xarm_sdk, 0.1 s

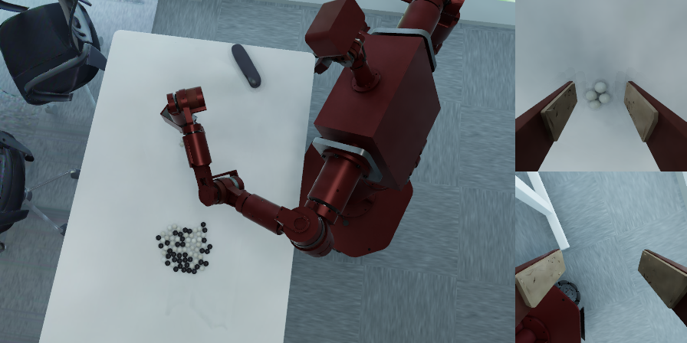R 425 -398 -266, 32 3 -95, -2 -100 -3, 74. L 673 235 45, 1 1 -100, -100 9 -1, 47. Base. Camera 248 494 1371, 10 -19 -98, -88 -48 0
right.set_servo_cartesian([424.9, -398.3, -266.4, -178.0, -18.6, -1.6])
right.set_gripper_position(850)
left.set_servo_cartesian([672.5, 235.1, 44.6, -179.5, 0.4, -94.9])
left.set_gripper_position(538)
base.move(0.0, 0.0, 0.0)

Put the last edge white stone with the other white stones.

right.set_servo_cartesian([425.0, -398.3, -266.4, -178.1, -18.7, -1.6])
left.set_servo_cartesian([674.3, 236.0, 76.0, -179.4, 0.5, -94.8])
left.set_gripper_position(850)
